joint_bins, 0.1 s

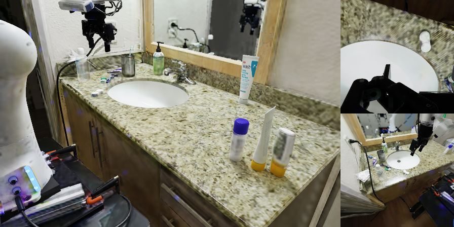R joints 15 -10 14 -135 4 126 19, 415 247 199, 5 4 -100, -13 99 3, 87. Camera -92 -580 377, 67 60 -43, 67 -74 2

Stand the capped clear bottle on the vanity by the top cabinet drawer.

130 135 130 135 126 127 133 254
